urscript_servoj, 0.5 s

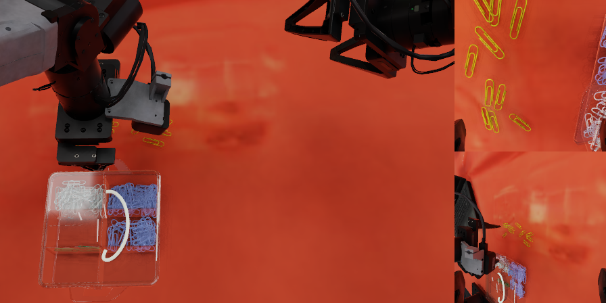R joints 9 94 74 -40 -43 22, 365 -138 191, 25 72 -64, 8 -68 -73, 97. L joints -29 110 79 -60 0 59, 300 142 60, -2 0 -100, -100 -2 2, 97. Camera 3 -8 712, 38 -3 -92, -1 -100 3
servoj([0.1544, 1.6426, 1.2871, -0.6978, -0.7446, 0.3893]) # right
rq_move(3) # right
servoj([-0.5148, 1.9168, 1.3732, -1.0507, 0.0059, 1.0360]) # left
rq_move(3) # left

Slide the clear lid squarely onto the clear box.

rq_move(2) # right
servoj([-0.6157, 1.7541, 1.4848, -1.3169, 0.0027, 0.9203]) # left
rq_move(0) # left
